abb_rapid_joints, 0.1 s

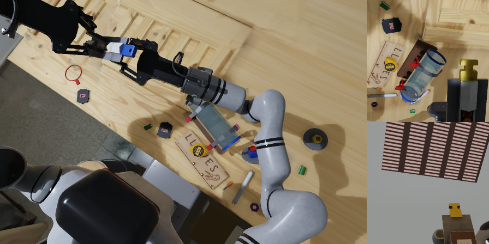R joints 69 95 -123 -54 1 -67 245, 317 147 442, -25 91 32, -96 -19 -21, 30. L joints -62 -12 112 71 27 94 -305, 305 184 466, 29 -59 -75, 96 20 22, 18. Camera 228 -95 763, 11 19 -97, 54 -84 -10
T_ROB_R: MoveAbsJ [69.3,94.7,-123.3,-53.7,0.9,-67.1,245.3], vmax, fine, tool0;
T_ROB_R: g_MoveTo 29.7;
T_ROB_L: MoveAbsJ [-62.0,-12.1,112.0,70.6,27.1,94.2,-305.3], vmax, fine, tool0;
T_ROB_L: g_MoveTo 17.5;

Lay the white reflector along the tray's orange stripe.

T_ROB_R: MoveAbsJ [69.1,94.5,-123.1,-53.6,1.2,-67.6,245.4], vmax, fine, tool0;
T_ROB_R: g_MoveTo 0.0;
T_ROB_L: MoveAbsJ [-62.4,-12.2,112.1,70.5,27.5,94.2,-305.5], vmax, fine, tool0;
T_ROB_L: g_MoveTo 0.0;
